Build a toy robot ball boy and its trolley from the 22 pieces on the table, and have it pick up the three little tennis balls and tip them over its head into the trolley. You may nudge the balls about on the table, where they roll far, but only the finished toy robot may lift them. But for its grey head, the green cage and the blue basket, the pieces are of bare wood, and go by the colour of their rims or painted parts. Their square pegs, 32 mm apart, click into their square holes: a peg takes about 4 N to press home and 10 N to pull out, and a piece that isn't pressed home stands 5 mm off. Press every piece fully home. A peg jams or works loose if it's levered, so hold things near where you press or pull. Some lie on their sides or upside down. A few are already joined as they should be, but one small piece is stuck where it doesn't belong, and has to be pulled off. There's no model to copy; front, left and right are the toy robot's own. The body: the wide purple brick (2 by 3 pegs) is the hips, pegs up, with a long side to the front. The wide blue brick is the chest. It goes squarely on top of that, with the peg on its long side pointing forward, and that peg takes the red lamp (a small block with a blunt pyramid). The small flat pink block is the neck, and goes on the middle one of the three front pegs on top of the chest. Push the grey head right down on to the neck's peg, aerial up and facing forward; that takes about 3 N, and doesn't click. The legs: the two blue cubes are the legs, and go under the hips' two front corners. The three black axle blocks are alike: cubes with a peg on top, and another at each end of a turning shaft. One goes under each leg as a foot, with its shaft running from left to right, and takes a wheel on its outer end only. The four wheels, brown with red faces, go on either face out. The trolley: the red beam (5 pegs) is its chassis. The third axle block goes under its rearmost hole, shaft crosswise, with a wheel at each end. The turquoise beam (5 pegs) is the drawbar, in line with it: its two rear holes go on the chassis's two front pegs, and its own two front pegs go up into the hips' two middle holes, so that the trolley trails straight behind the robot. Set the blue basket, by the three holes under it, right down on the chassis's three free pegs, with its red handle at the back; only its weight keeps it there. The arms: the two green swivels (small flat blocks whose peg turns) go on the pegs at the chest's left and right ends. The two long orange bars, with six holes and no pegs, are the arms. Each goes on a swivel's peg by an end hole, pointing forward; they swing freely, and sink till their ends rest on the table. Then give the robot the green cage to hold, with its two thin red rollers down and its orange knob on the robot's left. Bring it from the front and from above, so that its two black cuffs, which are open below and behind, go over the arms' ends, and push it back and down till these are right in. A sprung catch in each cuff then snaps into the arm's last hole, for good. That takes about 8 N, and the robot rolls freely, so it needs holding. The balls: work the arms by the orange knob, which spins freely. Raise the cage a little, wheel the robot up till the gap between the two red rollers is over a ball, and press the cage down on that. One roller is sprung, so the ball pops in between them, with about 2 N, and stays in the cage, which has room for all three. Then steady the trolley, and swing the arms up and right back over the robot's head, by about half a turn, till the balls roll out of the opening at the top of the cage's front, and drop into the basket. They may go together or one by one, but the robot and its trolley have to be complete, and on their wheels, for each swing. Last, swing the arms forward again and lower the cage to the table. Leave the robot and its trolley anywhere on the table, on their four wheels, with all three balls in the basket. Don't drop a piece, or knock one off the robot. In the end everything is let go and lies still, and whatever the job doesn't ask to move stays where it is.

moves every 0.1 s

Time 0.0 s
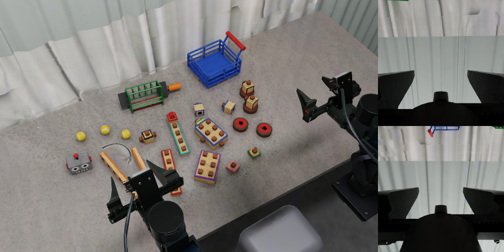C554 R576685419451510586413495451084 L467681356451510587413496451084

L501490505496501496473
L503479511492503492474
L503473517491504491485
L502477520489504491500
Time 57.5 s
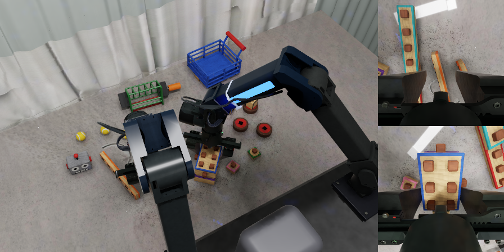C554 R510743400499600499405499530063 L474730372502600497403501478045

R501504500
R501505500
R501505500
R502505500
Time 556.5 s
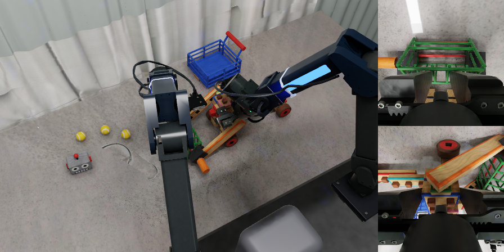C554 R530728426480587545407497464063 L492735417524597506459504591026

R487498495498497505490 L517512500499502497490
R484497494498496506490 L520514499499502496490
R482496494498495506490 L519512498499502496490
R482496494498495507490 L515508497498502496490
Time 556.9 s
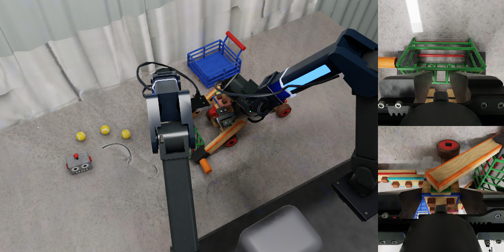C554 R530728426480587545407497464063 L494737418524597506460504592026

R482497494498495507490 L514508496498502496490
R482496494498495507490 L513508495498502496490
R480496494497495508490 L515506497499502496490
R478495493497494508490 L517505498500502495490
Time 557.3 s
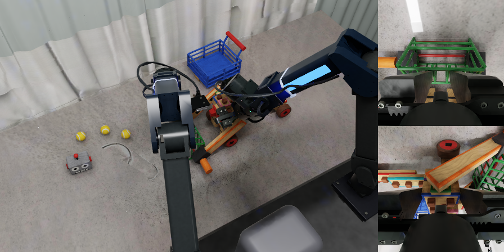C554 R530728426480587545407497464063 L494737418524597506460504592026

R476494492497494509490 L519503499501503494490
R474494491497493510490 L521502501501503493490
R472494491497493511490 L523500502501503492490
R472493491497493511490 L523500502501503492490
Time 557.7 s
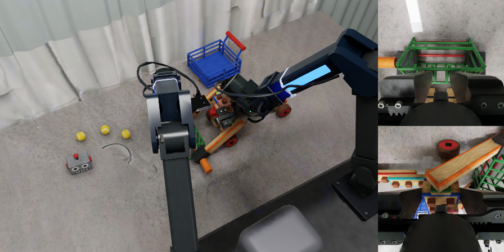C554 R530728426480587545407497464063 L494737419524597507460504592026

R472493491497493511490 L523500502502503492490
R472493491496493511490 L523500502502503492490
R472494491496493511490 L523500502501503492490
R472494491496493511490 L523500502501503492490
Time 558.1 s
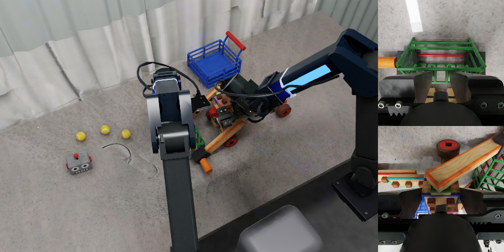C554 R530728426480587545407497464063 L494737419524597507460504592026

R472493491497493511490 L523500502501503492490
R472493491496493511490 L523500502502503492490
R472493491496493511490 L523500502502503492490
R472493491497493511490 L523500502502503492490
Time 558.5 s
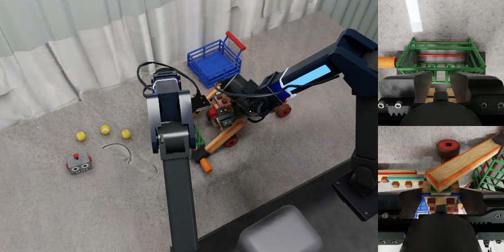C554 R530728426480587545407497464063 L494737419524597507460504592026

R472494491496493511490 L523500502501503492490
R472493491497493511490 L523500502501503492490
R485497495498496506490 L512501499501501495490
R494500498499498502490 L503502497501500498490
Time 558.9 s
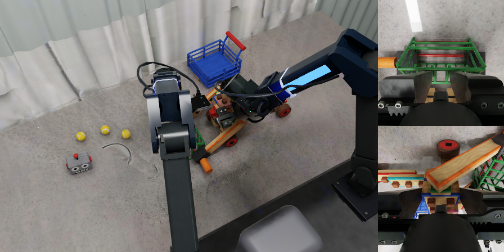C554 R530728426480587545407497464063 L494737418525597507460503592026

R497500499499499501490 L500502497500499498490
R492499498499498503490 L505505496
R488498496498497504490 L509506496498501498490
R485497495498496506490 L512508495498501497490
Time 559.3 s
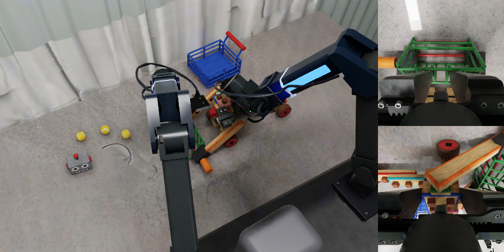C554 R530728426480587545407497464063 L494737418525596508459503591026

R481496494497495507490 L514510494497502496490
R480496494497495508490 L515510494497502496490
R479495493497495508490 L516511493497502496490
R479495493497495508490 L516510493497502496490
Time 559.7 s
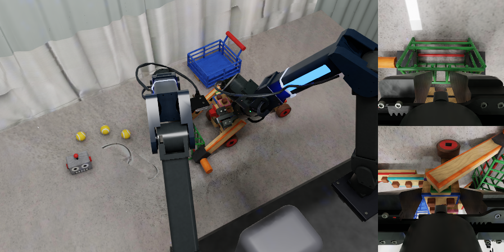C554 R530728426480587545407497464063 L494737418526596508460503591026

R479496493497495508490 L515510493497502496490
R477495492497494509490 L518508495498502495490
R474494492497494510490 L520506497499502494490
R472493491497493511490 L522505498500502494490
R471493491496493511490 L524503499500503493490
R469492490496493512490 L526502501501503492490
R467492489496492513490 L527501502501503491490
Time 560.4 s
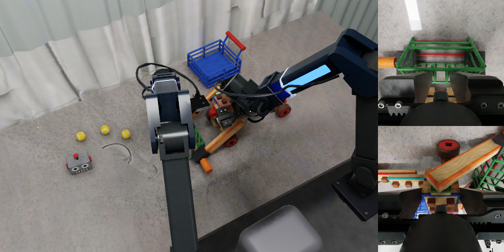C554 R530728426480587545407497463063 L494737418525596508460503591026

R467492489496492513490 L528500502501503491490
R467492489496492513490 L527501502501503491490
R467492489496492513490 L527501501501503491490
R467492489496492513490 L527501501501503491490
R468492489496492513490 L527501501501503491490
R468492489496492513490 L527501501501503491490
R467492489496492513490 L527501501501503491490
R467492489496492513490 L527501501501503491490
R468492489496492513490 L527501501501503491490
R468492489496492513490 L527501502501503491490
R473493491497494510490 L522501501501502493490
R479495493497495508490 L517500501501502494490
R484496495498496506490 L513500501500501496490
R490498497499497504490 L508499500500501497490
R495499499499499502490 L503499500500500499490
R500500501500500500490 L499499500500500500490
R500500501500500500516 L499499500500500500515
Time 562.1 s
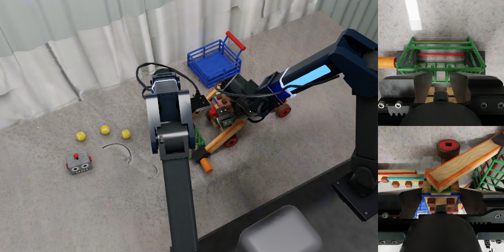C554 R530728426479587545407497463064 L494737419526596508460503591027

R499500501500500500516 L499499500500500500516
R499499501500500500513 L499500500500500501513
R497497504
R497496506
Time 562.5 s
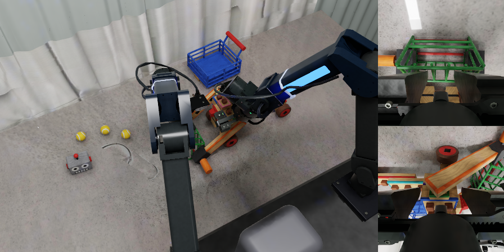C554 R530729424480588543408498462078 L494737419526596508459503591041

R496495506
R496496506
R499486500 L499497498
R503476495 L499494497
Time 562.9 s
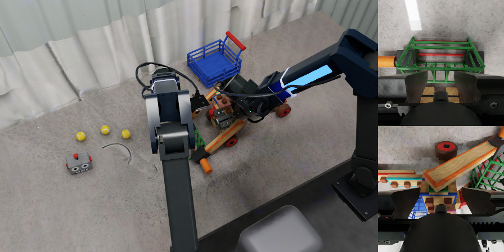C554 R530726424479587544408497462078 L494737418525596508459503591041

R501469500 L498492499
R499469508500500501500 L498492499
R498473519500499501460 L497492499
R496476525499498501460 L497491500
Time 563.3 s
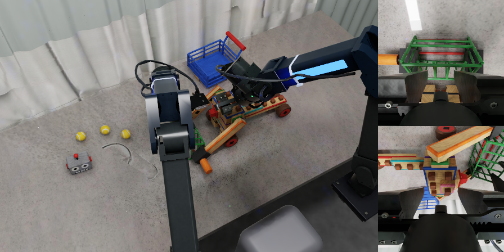C554 R528714430477586546408495462054 L494734418525596508459503591041

R495481524499498501468 L497493501
R496487525500498501487 L497493501
R497490529500497501500 L497492500
R497489531 L497491500
